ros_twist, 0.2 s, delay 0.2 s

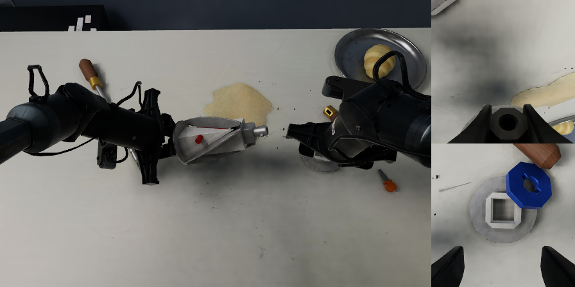R 363 -178 78, 25 -6 -97, -29 -96 -2, 62. L 396 83 55, 19 -61 -77, 97 1 23, 26. Camera 66 22 640, 49 -1 -87, -1 -100 0

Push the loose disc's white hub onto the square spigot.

right_twist: {linear: {x: 0.000, y: 0.000, z: 0.000}, angular: {x: 0.00, y: 0.00, z: 0.00}}
right_gripper: {position: 0.062}
left_twist: {linear: {x: 0.003, y: -0.001, z: 0.000}, angular: {x: 0.07, y: 0.00, z: 0.01}}
left_gripper: {position: 0.000}
